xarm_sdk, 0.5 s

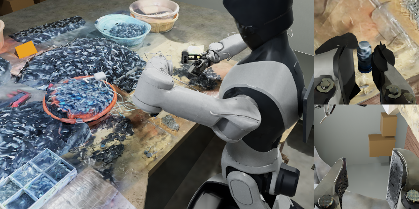R 365 -142 152, 14 99 -9, -1 -8 -100, 35. L 390 137 84, 8 4 -100, -76 -64 -8, 12. Camera -132 896 928, 42 -63 -65, -83 -56 1
right.set_servo_cartesian([364.9, -142.0, 151.6, -94.9, -0.1, -8.0])
right.set_gripper_position(250)
left.set_servo_cartesian([390.2, 137.0, 83.9, -175.3, -1.1, -50.0])
left.set_gripper_position(81)

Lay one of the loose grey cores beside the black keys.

right.set_servo_cartesian([364.9, -142.0, 151.6, -95.0, -0.1, -8.0])
right.set_gripper_position(255)
left.set_servo_cartesian([346.7, 194.0, 56.8, -178.2, -0.9, -35.7])
left.set_gripper_position(0)
